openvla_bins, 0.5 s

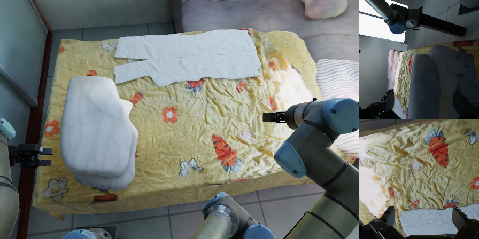R 331 -6 817, -3 1 100, -100 -1 -3, 88. L -481 144 928, 91 11 41, -40 57 72, 88. Camera 1125, 3 -46 -89

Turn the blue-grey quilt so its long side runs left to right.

128 128 128 128 128 128 255 146 132 140 129 132 126 255
